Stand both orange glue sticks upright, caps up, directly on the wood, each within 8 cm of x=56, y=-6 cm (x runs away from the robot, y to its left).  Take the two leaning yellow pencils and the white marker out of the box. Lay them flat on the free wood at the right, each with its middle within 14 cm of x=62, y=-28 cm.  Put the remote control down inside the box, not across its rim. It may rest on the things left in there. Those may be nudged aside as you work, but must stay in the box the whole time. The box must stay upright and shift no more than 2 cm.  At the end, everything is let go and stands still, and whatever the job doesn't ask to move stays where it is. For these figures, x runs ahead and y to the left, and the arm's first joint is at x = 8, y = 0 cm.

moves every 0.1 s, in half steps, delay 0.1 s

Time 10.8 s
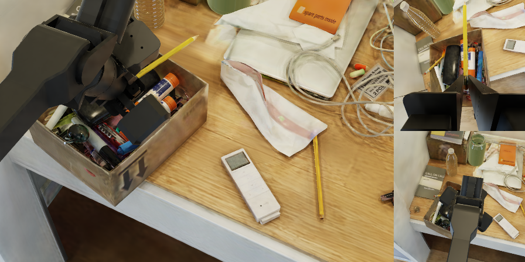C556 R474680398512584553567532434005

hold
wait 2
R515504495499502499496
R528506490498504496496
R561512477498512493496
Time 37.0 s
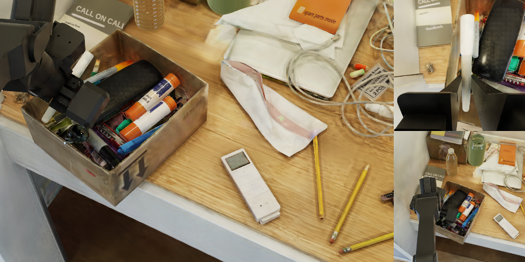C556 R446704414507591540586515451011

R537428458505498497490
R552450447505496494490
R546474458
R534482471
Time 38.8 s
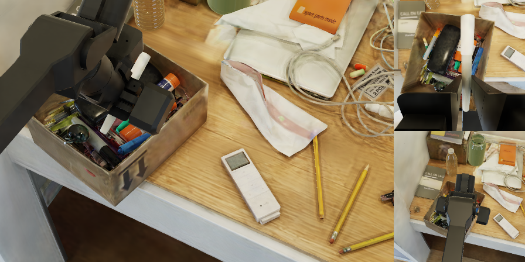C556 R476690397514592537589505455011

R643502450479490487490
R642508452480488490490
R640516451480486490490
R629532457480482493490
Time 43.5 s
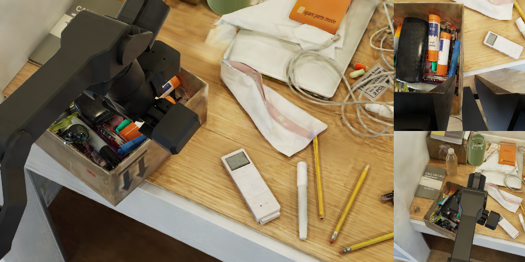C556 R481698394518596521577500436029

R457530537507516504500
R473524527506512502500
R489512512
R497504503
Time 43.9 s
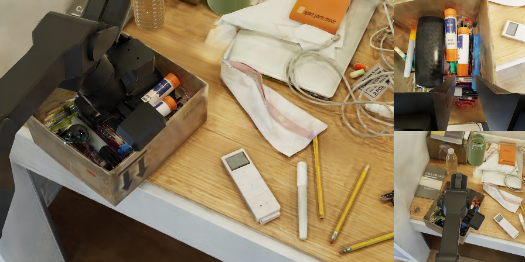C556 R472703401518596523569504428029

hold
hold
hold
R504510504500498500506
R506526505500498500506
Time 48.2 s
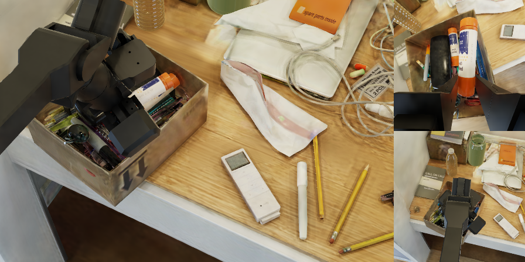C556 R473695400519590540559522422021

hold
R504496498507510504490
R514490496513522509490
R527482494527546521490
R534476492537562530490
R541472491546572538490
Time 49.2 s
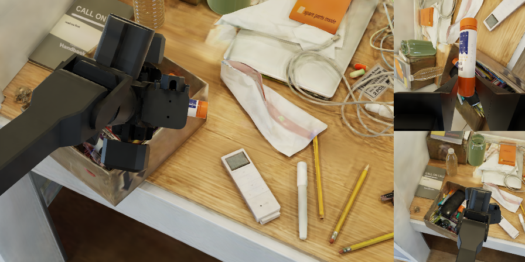C556 R486686397526574562479567429021

R547478489559564555490
R550484489561560557490
R552490487563556559490
R552496487563550561490
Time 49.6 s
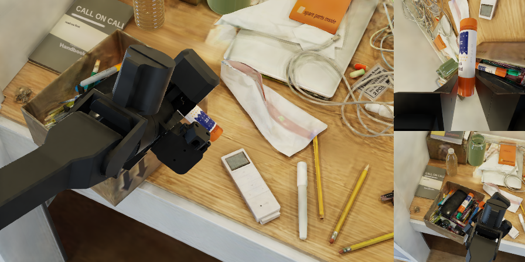C556 R496682395532557575430568479021

R552500487563546561490
R550518489562540560490
R547532489559534557490
R534560492547524544490
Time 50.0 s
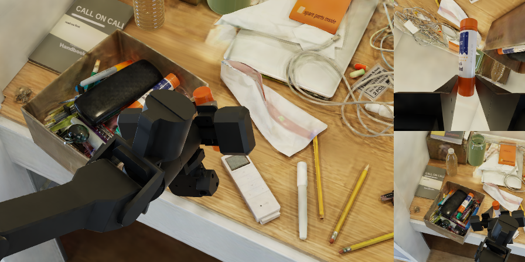C556 R506683393539537584409531528021

R524580494533516532490
R514588499521510519490
R508586499512506513490
R506574500506504505490
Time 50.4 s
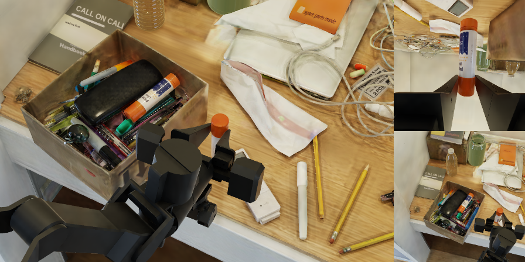C556 R511698392542528586410505543021

R501562501
R500542500
R500528500
R500512500
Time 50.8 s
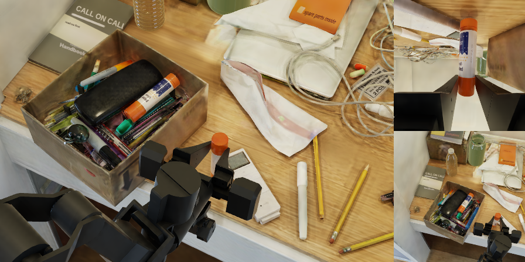C556 R511709392543527586410503544021

R500504500
hold
hold
R500502500499500501523
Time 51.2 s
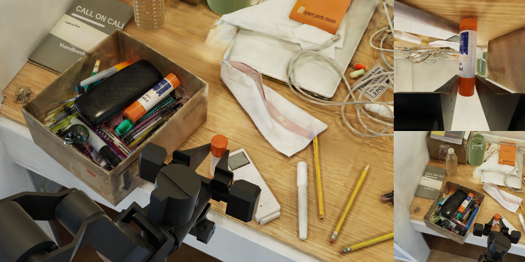C556 R511710392543527586410503544021

R500502500499500501523
R500500500500500500517
hold
hold
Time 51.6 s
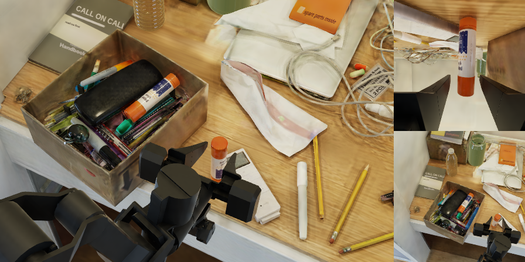C556 R511710392543527586410503543044

hold
hold
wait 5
R497486495
R495472488
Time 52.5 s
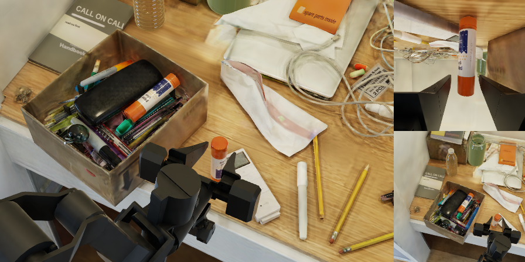C556 R511710391543527586410503543043

R493446483490500491500
R490430481478500483500
R488424489454490464500
R489426498435484453500
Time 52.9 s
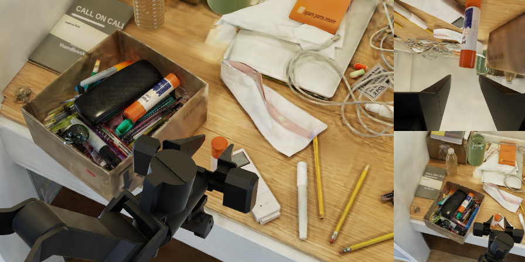C556 R509699389544532584410515541043

R472444510427468446494
R456464517426458448494
R442486523429446450500
R434494527432440453500
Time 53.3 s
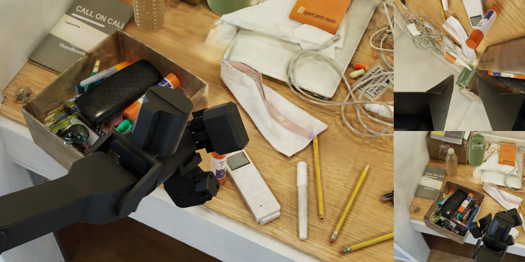C556 R503689391540555573419558501036

R428506530434434457500
R430506531438430458500
R432510531442426460500
R435508531447424461500
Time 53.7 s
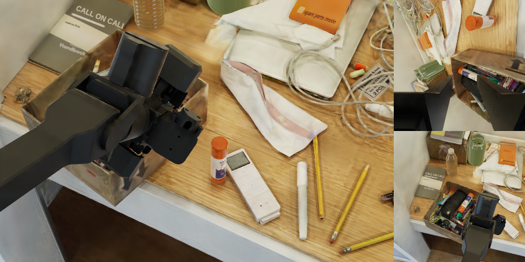C556 R488689397527574561453566441037

R445514529448426462500
R451518528449424461500
R461528529451424459500
R471532530455426457500
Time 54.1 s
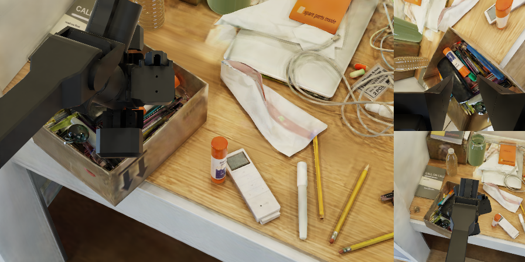C556 R477693403521587545510544411037

R480538528456430459500
R486538528458432460500
R493528520469450472500
R495522514479466481500
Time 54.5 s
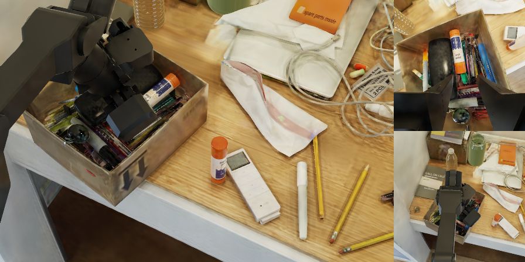C556 R473700408526592530560509421037

R500508506491486492500
R501502501497496497500
hold
hold
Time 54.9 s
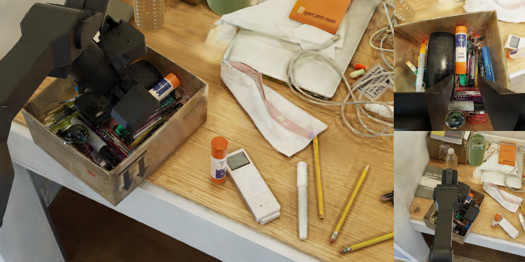C556 R472702409528592527568501427037

hold
R509510505
R513520509
R521534513501498499500
R525544517
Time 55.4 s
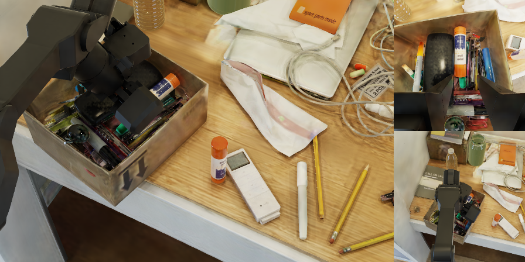C556 R474705410528592527568501427037

R518542513
R507536507
R498520506
R493510507
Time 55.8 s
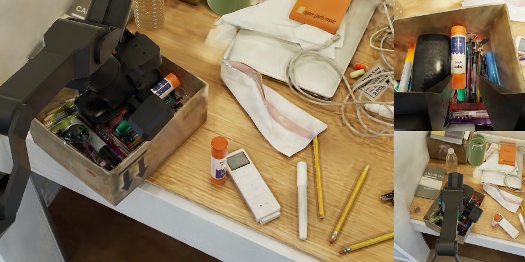C556 R477712412529592528568501427037

R494508510
R494512510
R498516506
R503520500
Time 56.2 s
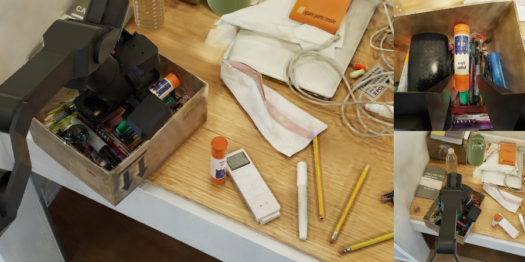C556 R477713414530591528568500427037

R503524500
R501526501
R500524500
R499520499
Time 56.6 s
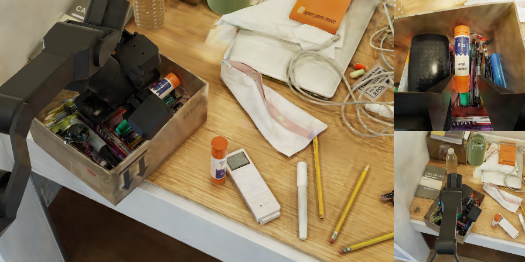C556 R477713414530591530569501427036

R498520496496500502492
R498520496496500502492
R500520497497500500485
R504520493494502500485
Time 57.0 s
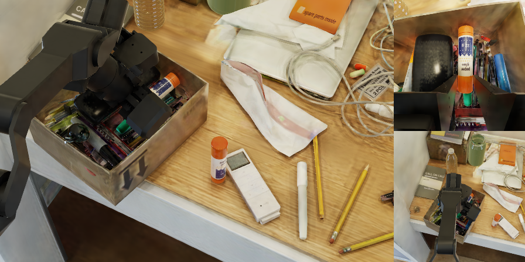C556 R476714415529590532569503428024

R502522491494502500487
R500518494496500502489
R501518493496500502490
R501518493496500502494
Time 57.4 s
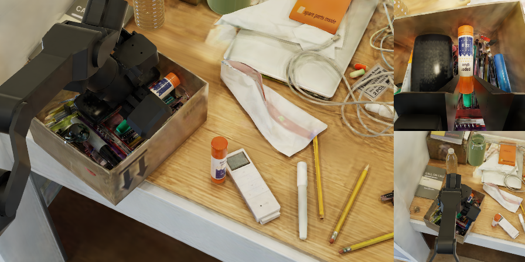C556 R476714415529590531569503428016

R501518493494500500494
R501518493494502500494
R501518493
R501518493
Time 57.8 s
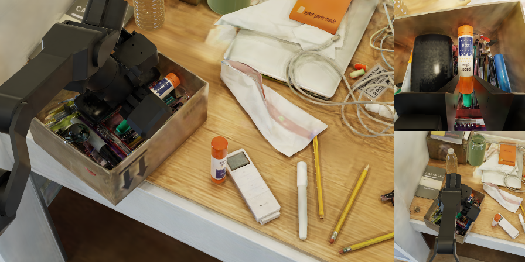C556 R476714415530590531569502428016

R501518493
R501518493
R501518493
R501518493
R501518493
R501518493
R501518493
R501520493
R501518493
R501518493
R501518493
R500508497496500502518
R501498501496500502518
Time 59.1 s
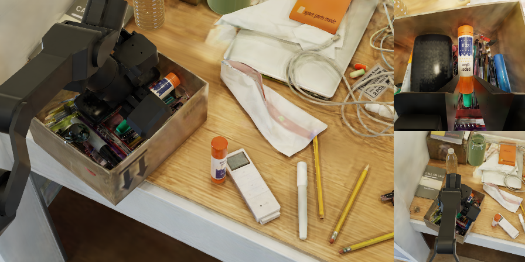C556 R477714415530590531569502428019

R503500497496500502511
R499500499
hold
hold
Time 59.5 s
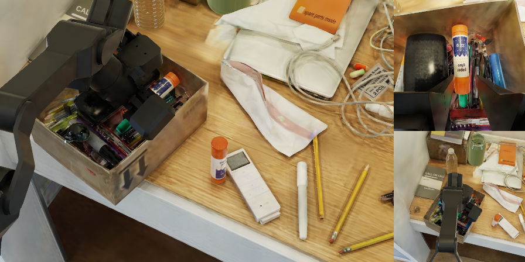C556 R478714414530591528568500427033

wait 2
R496502499500494500500
R491506498500488500500
R492508501500490500500
R496508502
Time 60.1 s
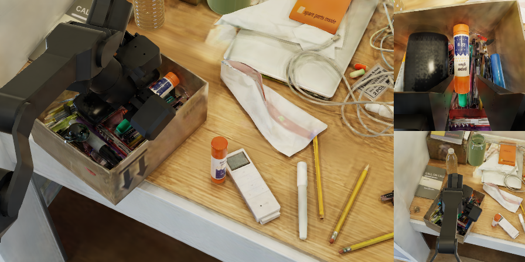C556 R478714414529591530571500430033

R496510502
R497512500
R497516500
R497518500
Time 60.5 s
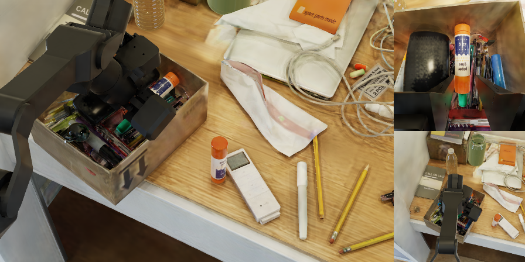C556 R477715414529591530572500431032

R499514501
R497512500
R497512500
R499514499
R499514499
R496512499
R497512500
R499512499
R497512500
R497512500
R499512499
R496512499
R497512500
R499512499
R499512499497500500492
R499514499497500500492
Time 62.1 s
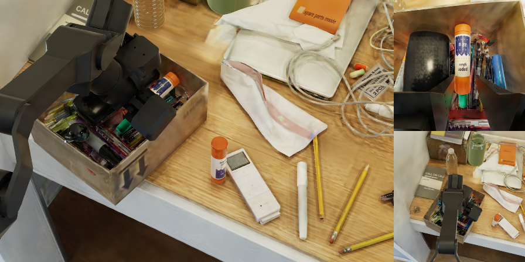C556 R477715415529591531572501431029

R499512499499498501485
R501512496497500500486
R500512497497500500487
R501512496497500500488
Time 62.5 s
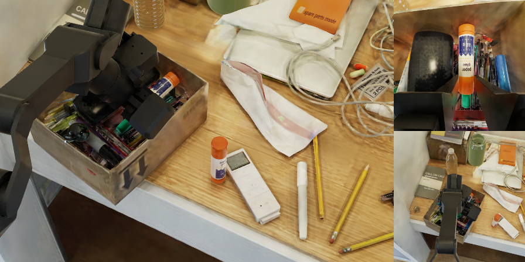C556 R476715415528590532572502431020

R501512496497500500492
R501512496496500502492
R500512494496500502492
R501514496
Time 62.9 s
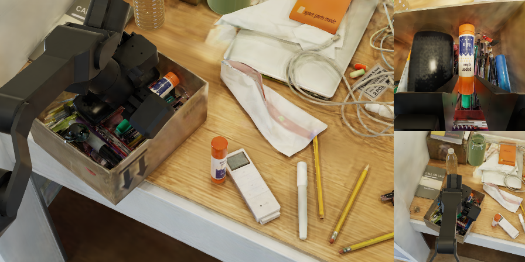C556 R476715415528591532572502431019

R502512494
R500512494
R500512494
R501512496
R501512496
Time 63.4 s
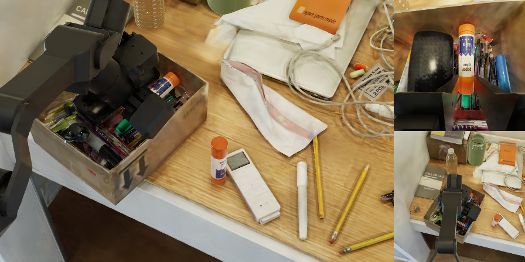C556 R476715415528591532572502431019

R500512494
R501512496
R501512496
R502512494
R501512496
R500512494
R500502497
R500494497495502503490
R501484499493504505490
R501478499495504506490
R512482489495502506490
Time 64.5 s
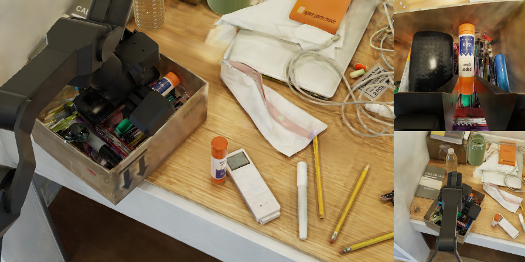C556 R476714415526592528572501430019

R522490482495504506490
R523500477495504506490
R520504478496504504490
R510510485
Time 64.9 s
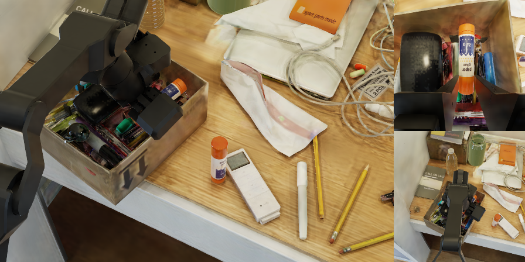C556 R479713412522595523569501428019

R504514490
R501508496
hold
hold
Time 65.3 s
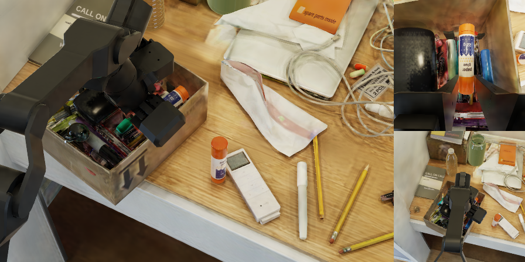C556 R480715410522595523569502428019

hold
R503498500500500500514
R503498500500500500513
R500500500500500500510
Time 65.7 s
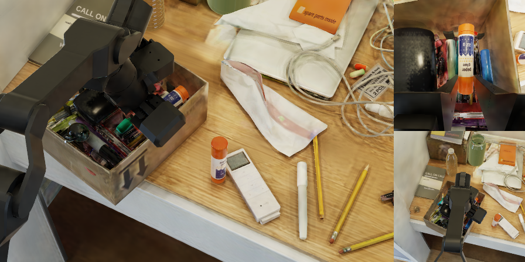C556 R480715410522595523569501428028

hold
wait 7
R501506501
R501512501
R500514500
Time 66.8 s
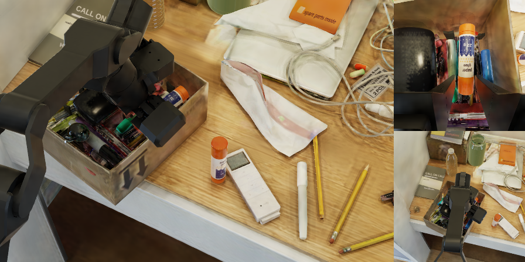C556 R480715410522595523569502428030

R500514500
R501510499
hold
R501500499499500499492
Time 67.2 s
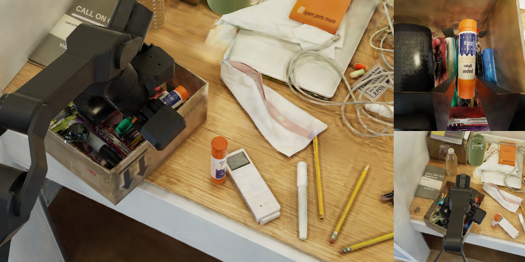C556 R480718410522595523569501428030

R500500500500500500492
R500500500500500500485
R499500501500500500486
R500498500500498500486
